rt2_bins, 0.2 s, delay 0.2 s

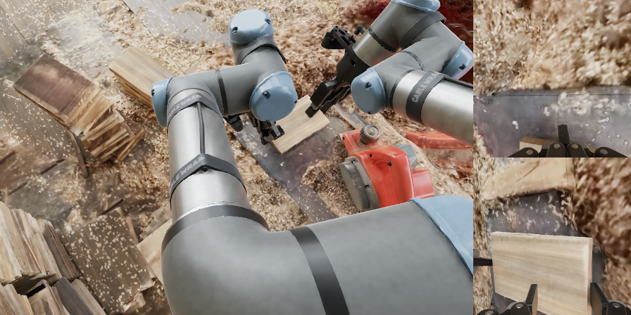R 601 55 38, -27 50 -82, 39 -72 -57, 53. L 541 185 28, -25 -12 -96, 85 45 -28, 0. Camera 194 281 811, 37 -3 -93, -9 -100 0

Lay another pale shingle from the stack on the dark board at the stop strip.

0 129 126 127 128 128 128 104 127 129 128 128 128 128 255
